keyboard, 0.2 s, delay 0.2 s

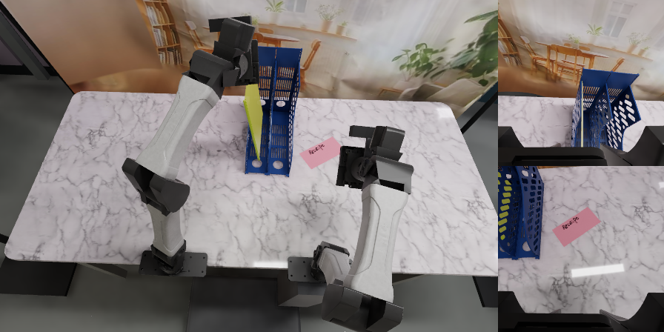R 280 681 338, 6 83 56, 99 1 -12, 50. L -9 540 583, 14 54 83, 99 -15 -7, 52. Camera 894, 1 87 49, 100 -1 0

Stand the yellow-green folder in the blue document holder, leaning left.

L> d1 f1 x1
